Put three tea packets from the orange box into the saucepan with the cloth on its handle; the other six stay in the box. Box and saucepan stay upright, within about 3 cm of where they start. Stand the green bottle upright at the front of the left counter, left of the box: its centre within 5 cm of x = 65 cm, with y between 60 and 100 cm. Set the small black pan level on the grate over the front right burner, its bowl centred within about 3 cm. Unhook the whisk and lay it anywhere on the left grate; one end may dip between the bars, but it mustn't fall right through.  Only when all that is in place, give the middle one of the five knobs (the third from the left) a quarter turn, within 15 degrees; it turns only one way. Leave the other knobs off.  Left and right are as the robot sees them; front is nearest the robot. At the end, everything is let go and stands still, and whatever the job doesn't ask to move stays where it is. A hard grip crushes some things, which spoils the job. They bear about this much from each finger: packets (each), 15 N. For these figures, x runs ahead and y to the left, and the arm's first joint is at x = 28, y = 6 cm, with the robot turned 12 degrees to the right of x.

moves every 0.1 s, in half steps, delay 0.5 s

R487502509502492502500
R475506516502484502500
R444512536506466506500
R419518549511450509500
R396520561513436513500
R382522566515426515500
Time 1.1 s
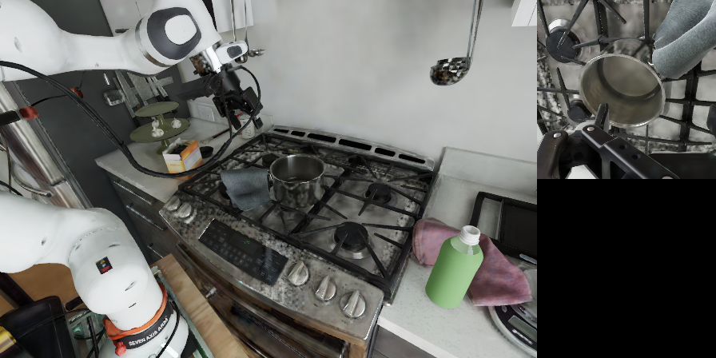C534 R480574419533594502428524565087e386516321

R374522568517422515500
R370524570519420515500
R372524570519420515500
R372526570517418515500
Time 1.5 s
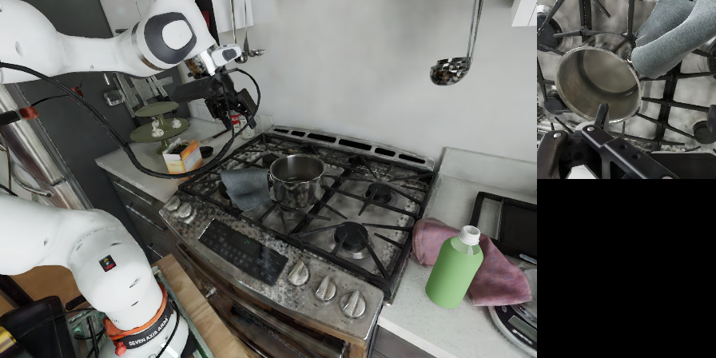C534 R473576424530595508418521553087e387517319

R372524570517418515500
R374526574517418515500
R375526580517418517500
R377528582515420517500
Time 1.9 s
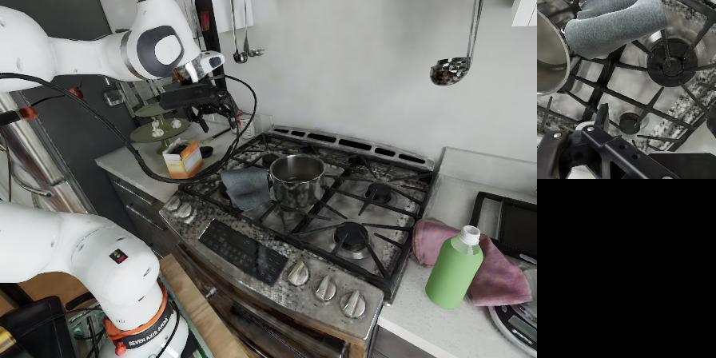C534 R452581437514596525402511515087e392517312

R385528581515424515500
R391524581515428515500
R409514574513436513500
R422508569511446511500
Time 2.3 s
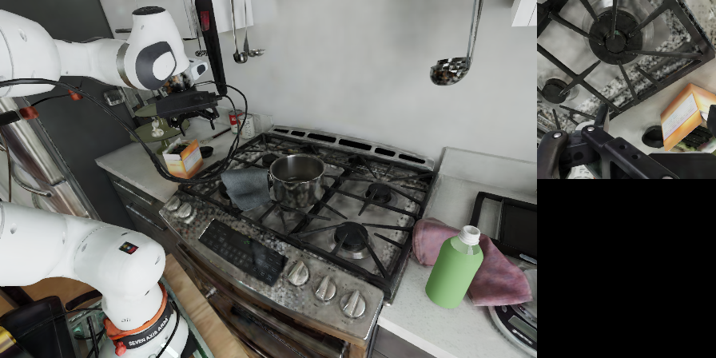C534 R434584446498594534402505480087e398516310

R446502558509458509500
R459498549508470507500
R476494536506480506500
R488490525504488504500
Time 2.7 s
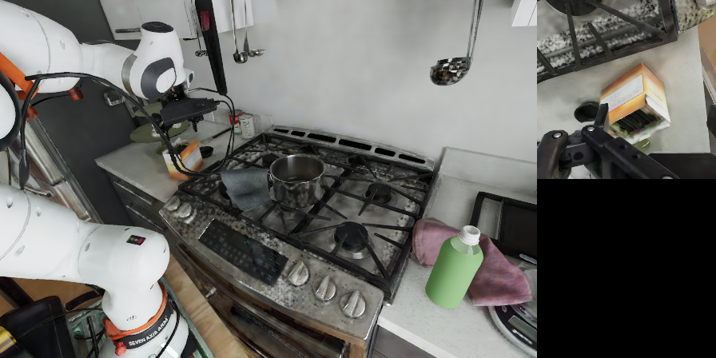C534 R414590456475591534419500442087e407514317

R495488518504494504500
R497488514504496504500
R497488512502496504500
R497490510
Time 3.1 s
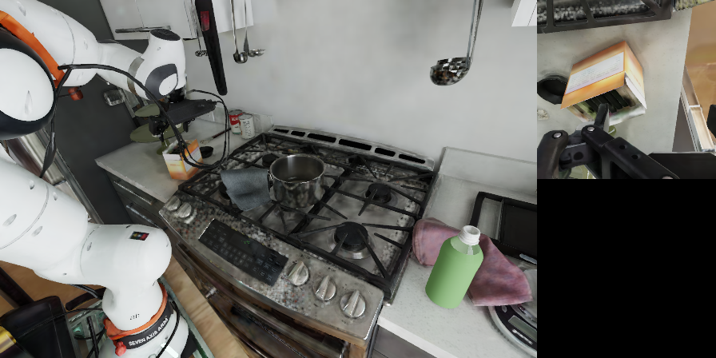C534 R407591461467589532430500429087e410512323

R497492510
R496496506
R498498502
hold
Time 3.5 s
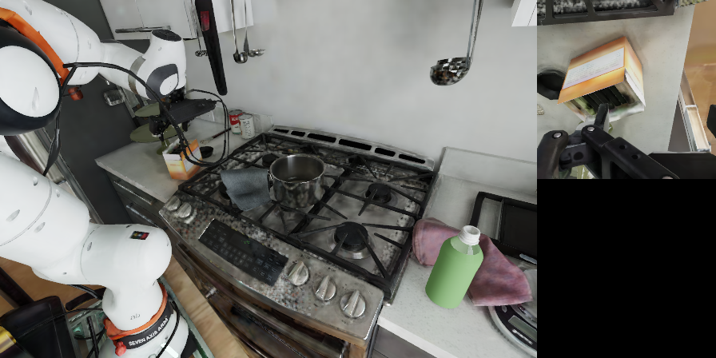C534 R407591462467589532431500427087e411512325

hold
hold
hold
hold
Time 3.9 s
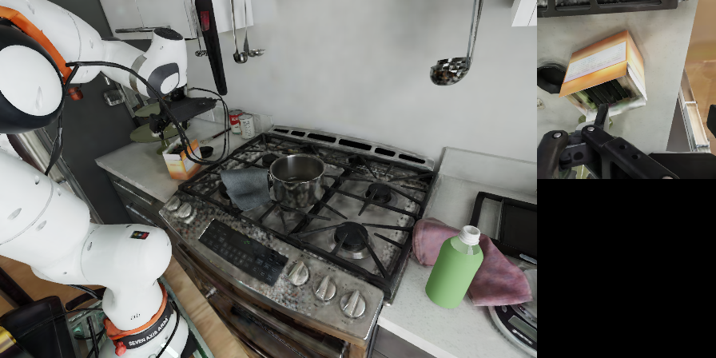C534 R407590464465588533432500427087e411512326

hold
R497508514500496498460
R492516531500492494460
R484536569497482488460
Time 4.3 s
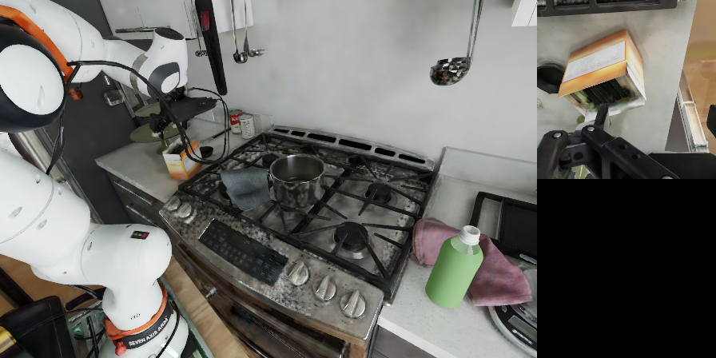C534 R406590464465588532432500426087e411512326

R477552604495474480460
R479570644494464476460
R483582671494458472460
R493584681496456476465
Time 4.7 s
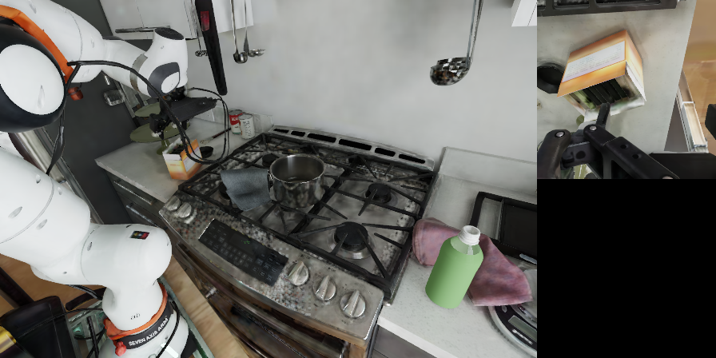C534 R406590464465588531433500425075e411512329

R501580680499456480475
R492568653499460486484
R482556627499466490493
R476538590499474492500
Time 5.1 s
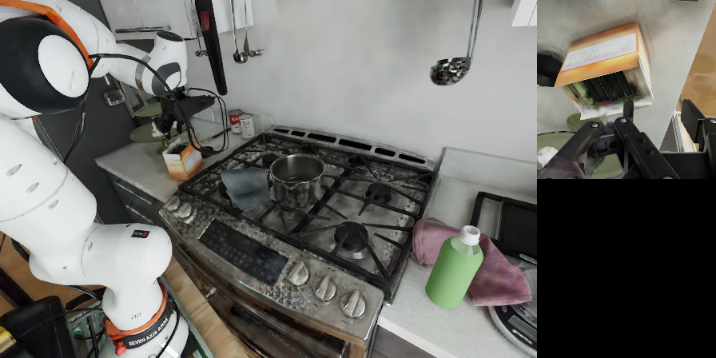C534 R402597478467591525446503416038e412513345

R474524564500480494500
R484508537500488494500
R493498522502494494500
R501494512502496494500
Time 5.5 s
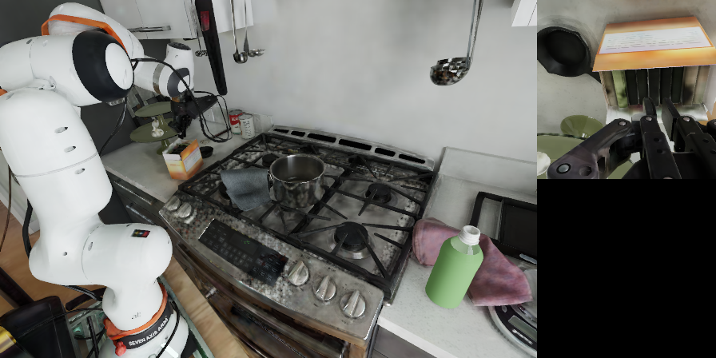C534 R401607497469593519462506408012e412518368

R504494506
R504496504
R504498502
hold
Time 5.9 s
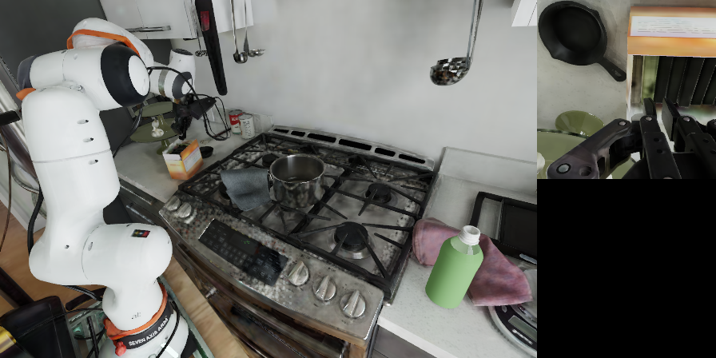C534 R396612506468593516470506405012e412524379

hold
hold
hold
hold
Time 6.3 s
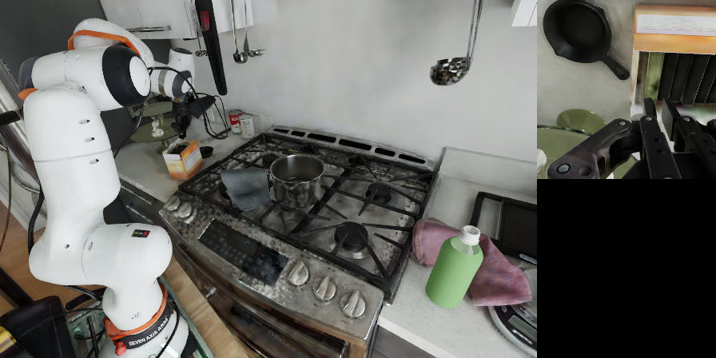C534 R397612507469594516472507404012e412524380

hold
hold
hold
hold
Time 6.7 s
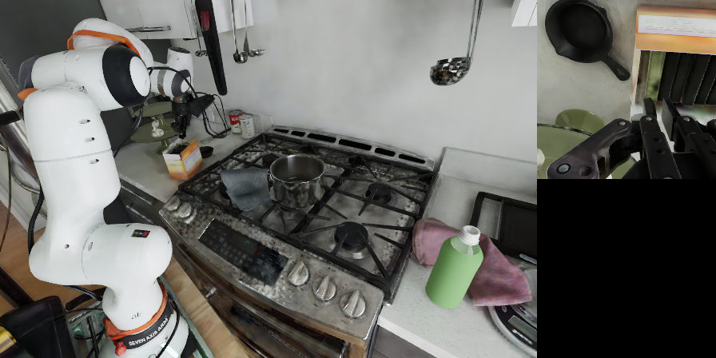C534 R397612507470594516473507404012e412524380

hold
hold
hold
R500514500
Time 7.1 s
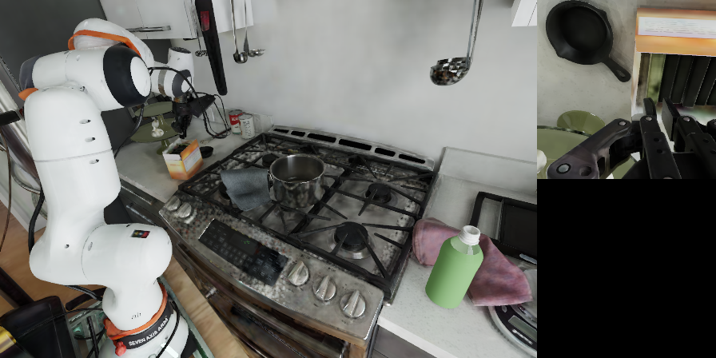C534 R397612507470594516472507404012e412524380

R500530498
R500542498
R500548500
R502542500
R502536500
R502526498504500500513
R502520498504498500513
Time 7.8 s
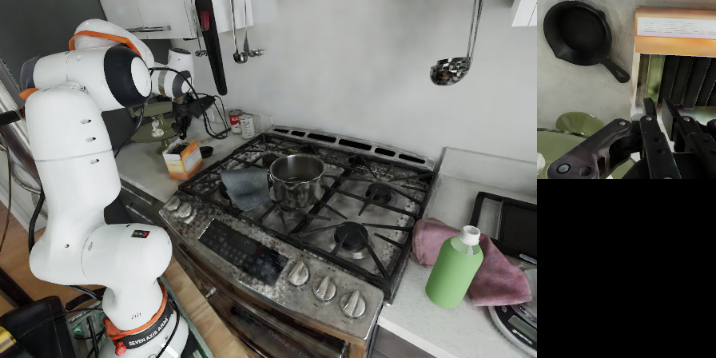C534 R397614507470594514472506404012e412525381

R502520498506498500511
R502522498506498500500
R502522498506498500500
R502518498
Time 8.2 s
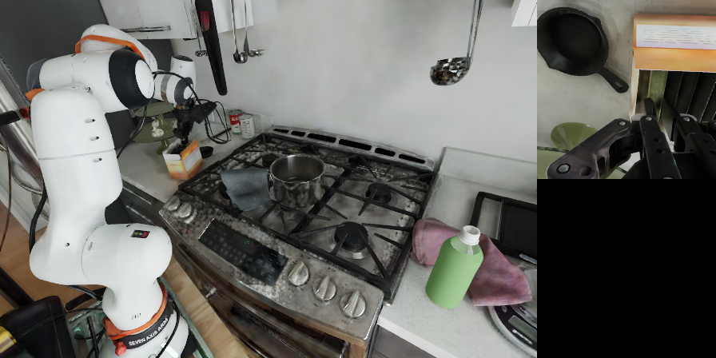C534 R397619507470594513472505404013e413526383

R502516498
R502516496
R502516496
R502516496
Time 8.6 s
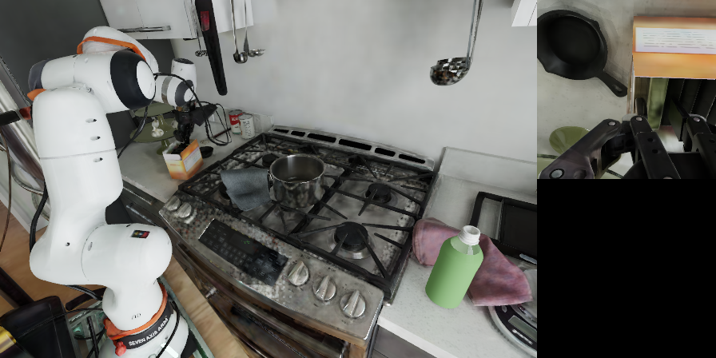C534 R397621507470594513471504404026e413526383

R502516496504498502482
R504516494504498502482
R503516492502498502484
R503516490502498502494
R503490486504498502500
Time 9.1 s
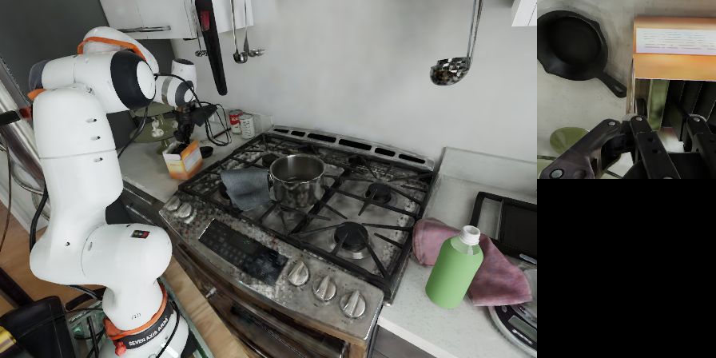C534 R397621508470594514471505404026e413526383

R501466484506498500500
R501434480510498499500
R501406478512500497500
R498384472520500497500
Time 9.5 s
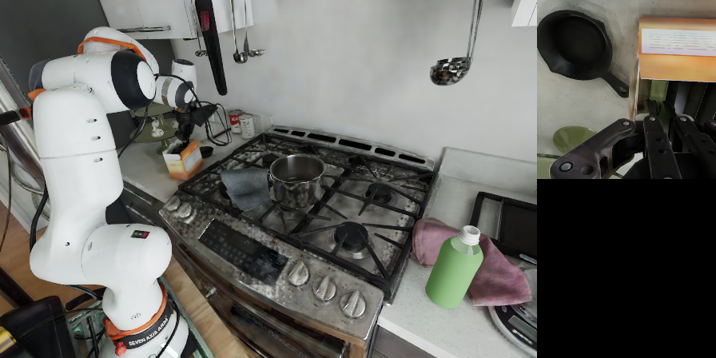C534 R397621509470594515471507404008e413526383

R498376464524500494500
R495378456528500492500
R495384448531500490500
R497398448529500490500
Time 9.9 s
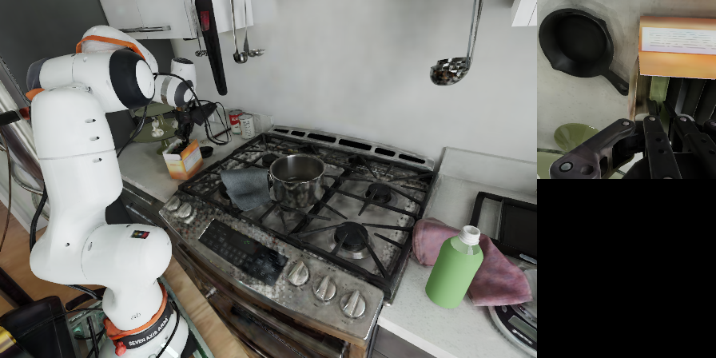C534 R397617508471594518472509404008e413524380

R497410448527500490500
R501440458519500491500
R504464468512500493500
R504484476506500496500
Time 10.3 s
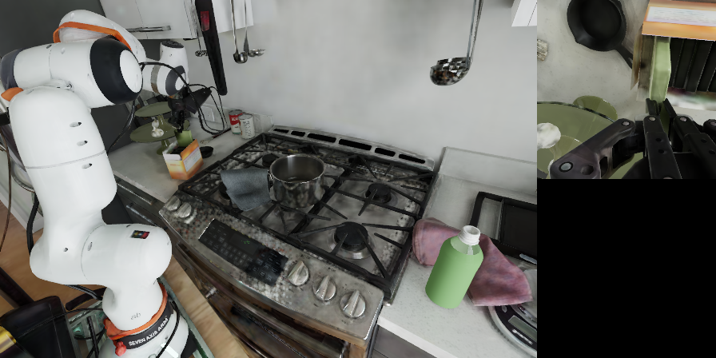C534 R396603507472592527472520406008e412520372

R505492484
R505494490
R505490492
R503488492
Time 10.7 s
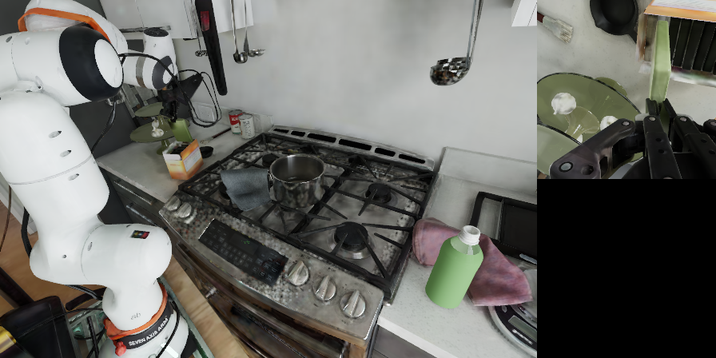C534 R395591503475589538473532409008e411515360

R501488492
R502492494
R502498496
hold
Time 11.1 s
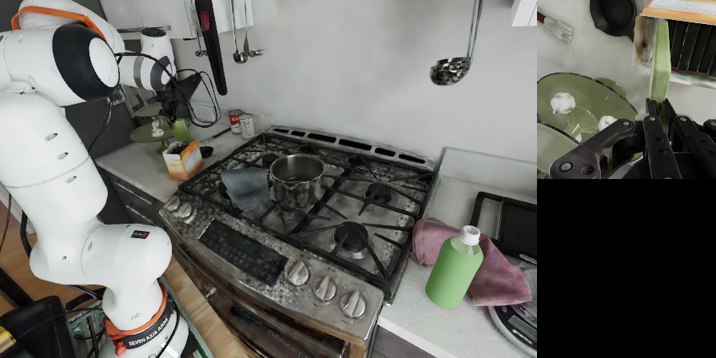C534 R395591501476589539473533409008e410514358

R500504502
R500504504
R500502504
R500500504
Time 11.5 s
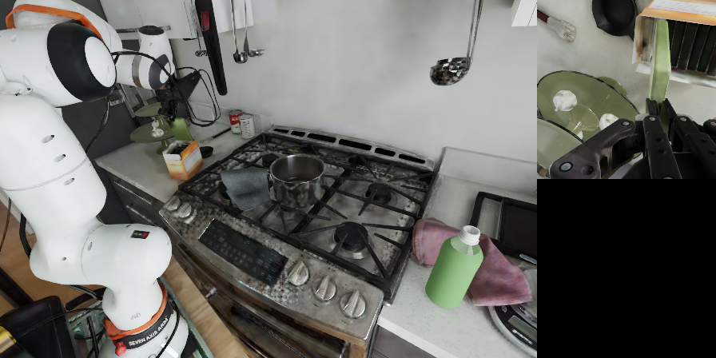C534 R396589500477589540474534410008e410514356

R498500504
R498500504
R498500504
R498500504
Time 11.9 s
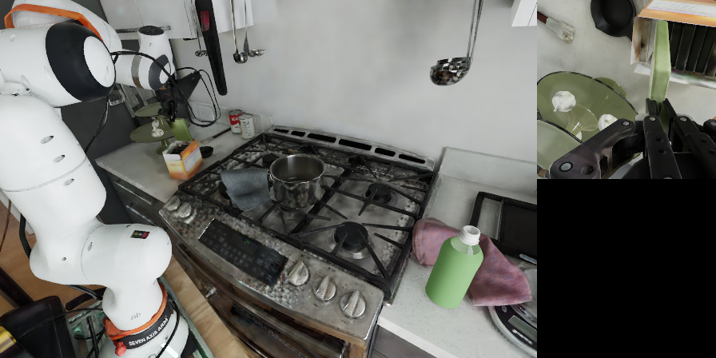C534 R396589500477589540474534410008e410514356

R500500504
R500500504
R500500504
R500500504
R498500504
R498500504
R511494491498504504500
R527488480494510506500
R557476450489520515500
R581464419481530523500
R603450387476540532500
R616442364474546536500
R623442354472550538500
R621448352472550538500
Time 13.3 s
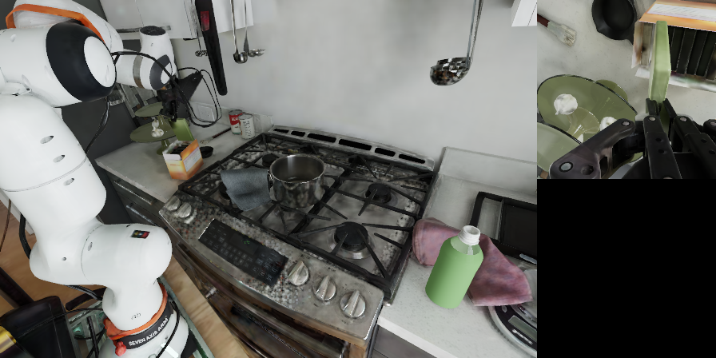C534 R398589500477589540472534410008e411513355

R623456362476546532500
R624464372480542525500
R627472384485536517500
R631476391489532511500
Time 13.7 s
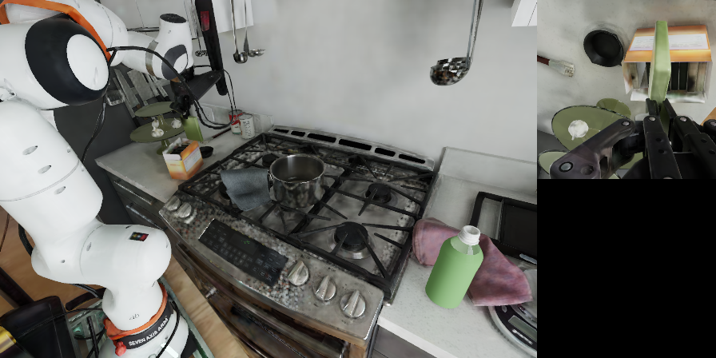C534 R418582487473590535450518415008e413512347

R636482399490530505500
R642486403490528501500
R646488407490526501500
R649488410490526501500
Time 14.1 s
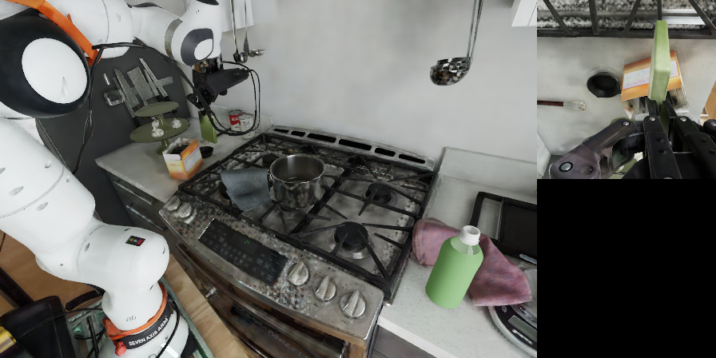C534 R439577471471590532434505425008e414511339

R653490412486526505500
R655494416485528509500
R657500420483530511500
R661506424483530513500
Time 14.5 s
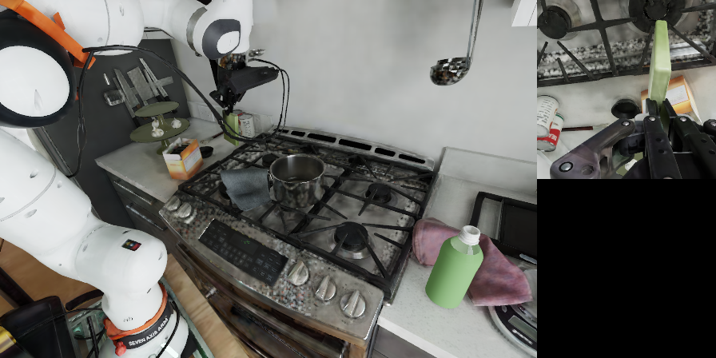C534 R465574457475591534422502438008e415511335

R656510426483530513500
R652510430483528513500
R625532446485524513500
R600552462489518513500
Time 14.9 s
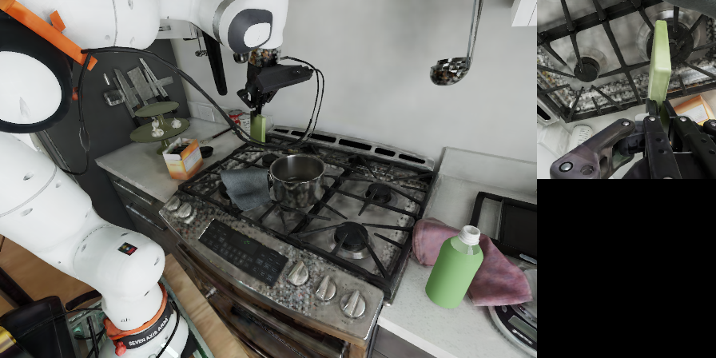C534 R486573445479592534414499449008e418511336

R557592482495510512500
R526624496499504510500
R506630506503502508500
R494628506504502506500
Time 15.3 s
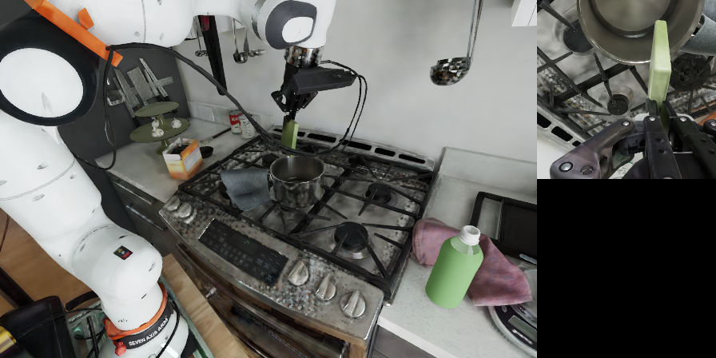C534 R510575432481593530407492464008e425513344

R488602503506502506500
R486578503506502506500
R484552503508502505500
R486538505508502503500
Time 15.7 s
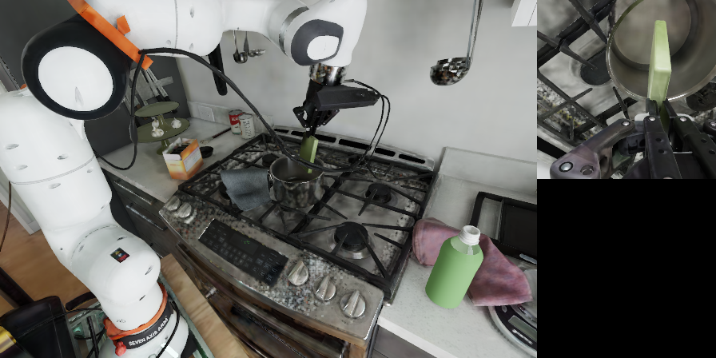C534 R521589428480595526405488470008e431515351

R486520505508502503500
R486510505508502503500
R488502505508502503500
R488498505508502505500
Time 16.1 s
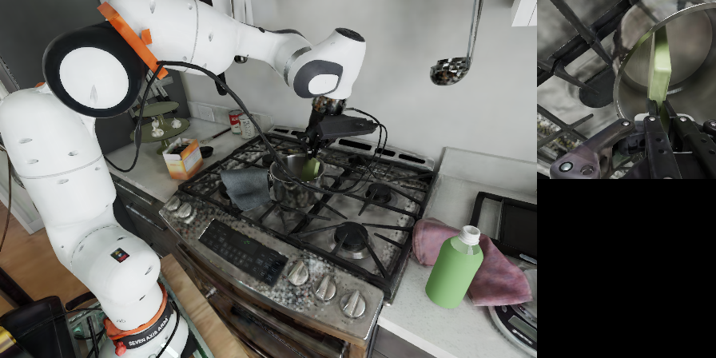C534 R522607428479595524406486470008e434517355

R488498503508502505500
R488498503506504506500
R488498501506502504500
R490498501
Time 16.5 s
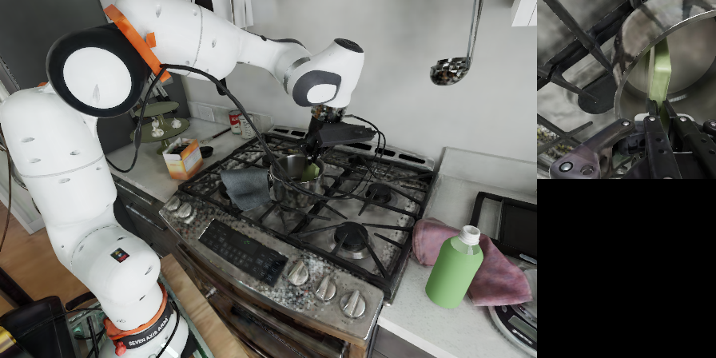C534 R521610428479595524406487470008e434517355

R490496501
R492496499
R494496498
R498496498
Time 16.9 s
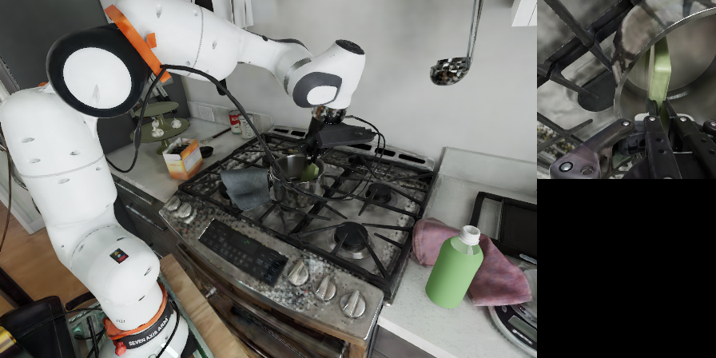C534 R521610429478594526405486470008e434517355

hold
hold
hold
hold
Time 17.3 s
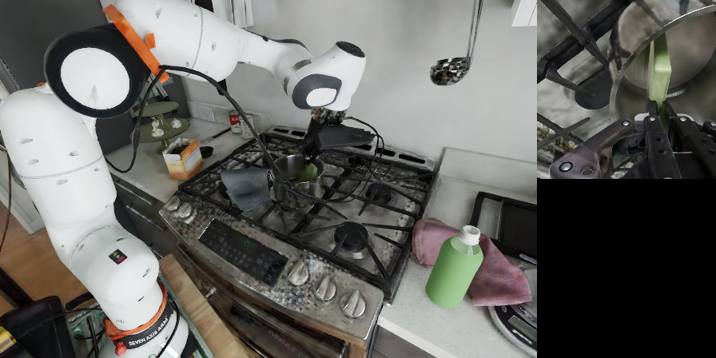C534 R520610429477593528406486470008e434517354

hold
R502502500498500500519
R502502500498500500519
R502484500498500500517
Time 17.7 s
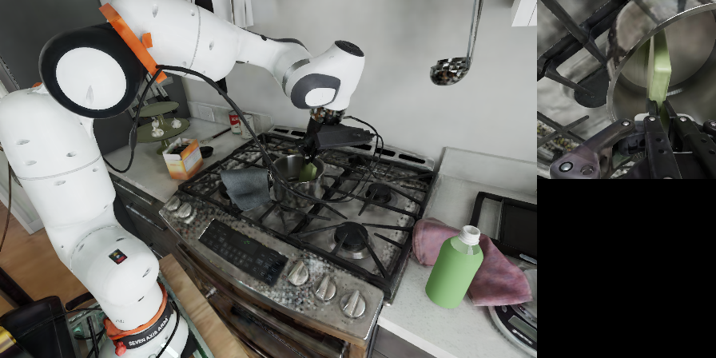C534 R520609429477593529406486470008e433516353

R502466500498500500508
R492436504
R481412509
R444424526500490498500
R412448538500480494500
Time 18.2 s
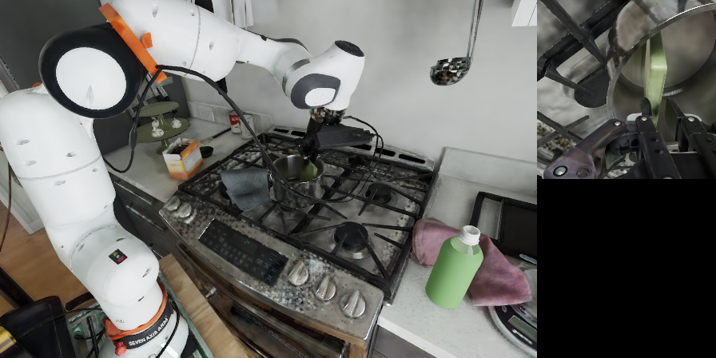C534 R520609429477593529406486470023e433516353

R373482554499472492500
R346510564501468490500
R334526567503466488500
R330532565505466486500
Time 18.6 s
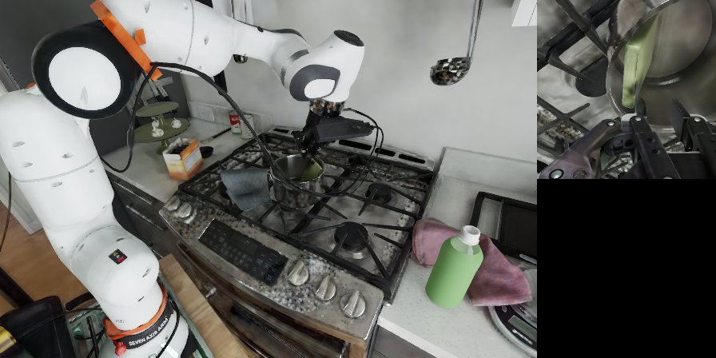C534 R519602430478593531406488469027e431515352

R331532559505466486500
R333530555505466488500
R335528553503468492500
R337528552504468496500
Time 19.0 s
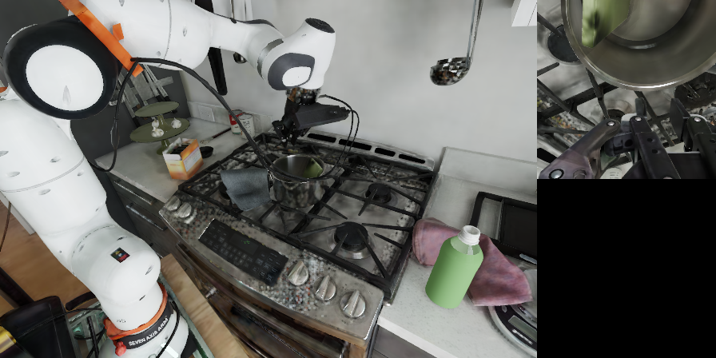C534 R499598442477592530411493454027e424513347

R339528554502470498500
R338526560502472500500
R338522568502472502500
R338518574504472504500
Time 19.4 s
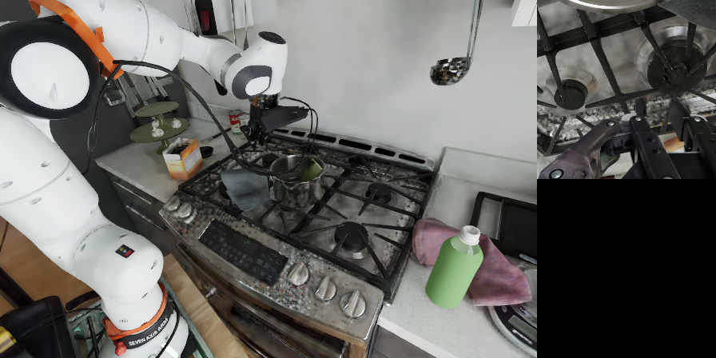C534 R473603454476593529420498440027e418512343

R343514584502470504500
R346514594502466504500
R351508608500464506500
R353502620500462506500
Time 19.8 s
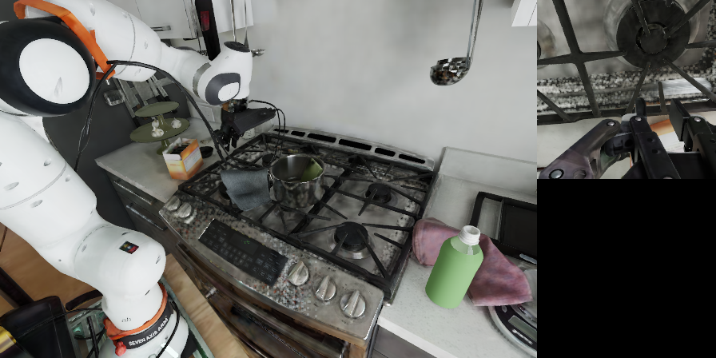C534 R448607463473593525432500427027e415512343

R364502623501462508500
R369502621499460508500
R388512605497464508500
R408520592496468506500
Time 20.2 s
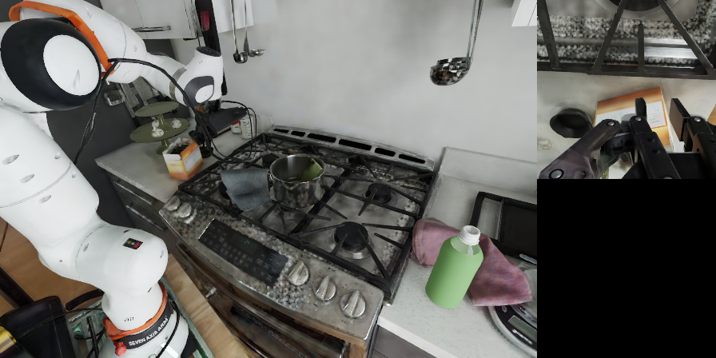C534 R423608473468592522445501417027e413512349

R434524570496476504500
R455524553496480502500
R476516536494486500500
R489508523494490500500
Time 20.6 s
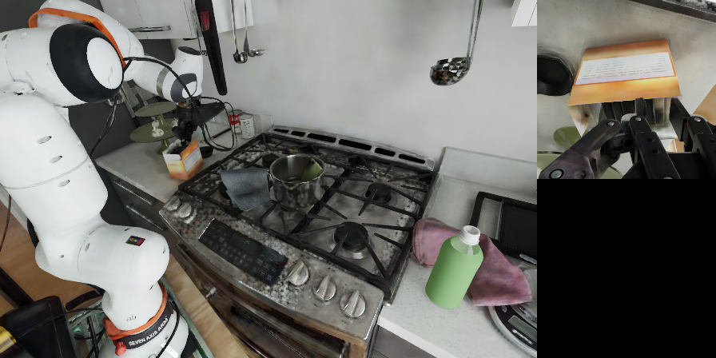C534 R403608487464591518461502408027e414515360

R497504514494494500500
R499502508496494498500
R500504506496494498500
R500504506496494498500
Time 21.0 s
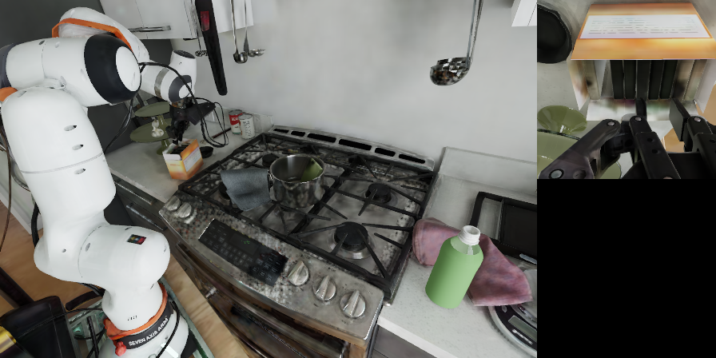C534 R394611495460591515469502405027e414518370

R500504506496496498500
R500504506
R500504504
hold
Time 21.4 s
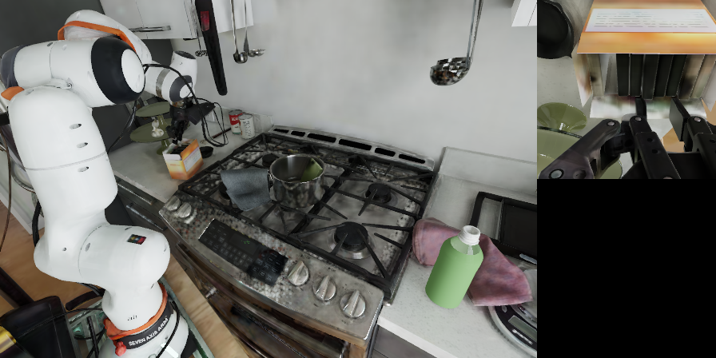C534 R394611496460591514470501405027e414520372

hold
hold
hold
hold
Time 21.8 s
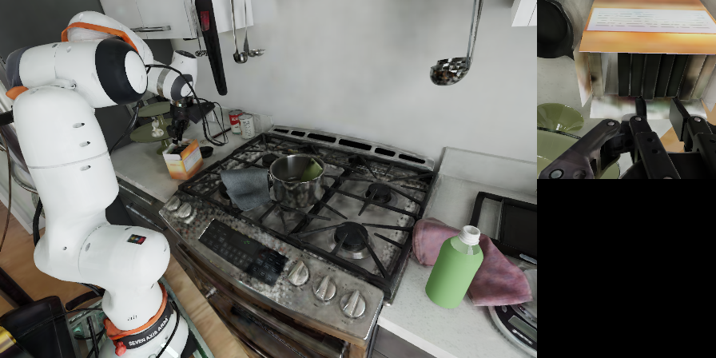C534 R394611497460591512472500404027e415520373

R500498496
R500498496
R500498496
R500498496
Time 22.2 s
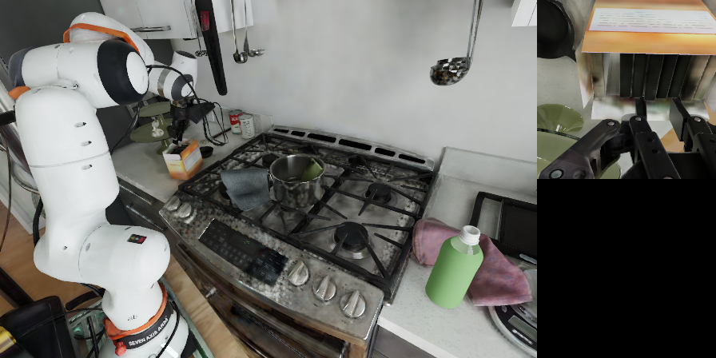C534 R394612497460591511473500404027e415521374

R500498496
R500498496
R500498496
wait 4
R500502496
R500502496
hold
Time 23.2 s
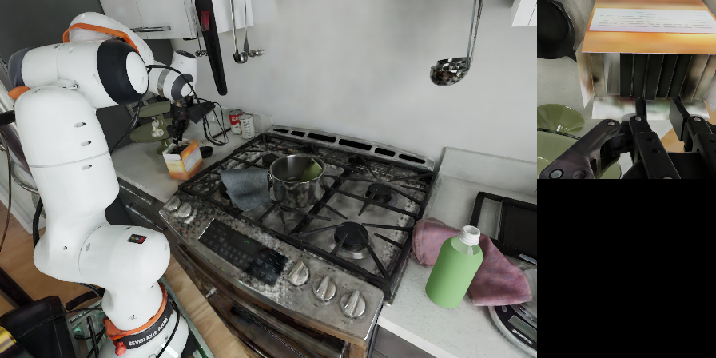C534 R394612497460591511472500404027e415521374

hold
hold
hold
hold
R500514502
